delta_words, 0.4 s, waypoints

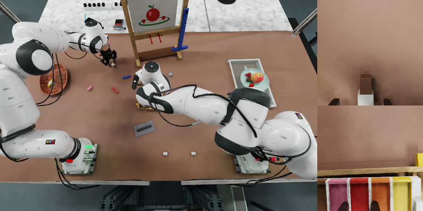R -103 877 429, -19 98 9, 11 -7 99, 25. L -387 903 710, 0 100 0, 67 0 75, 48. Camera 928, -1 93 36, 100 1 0

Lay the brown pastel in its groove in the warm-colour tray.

R right 1 down 22 near 1 tipnear 2 tipright 4 close 25 L right 2 down 4 away 5 tipaway 0 close 1
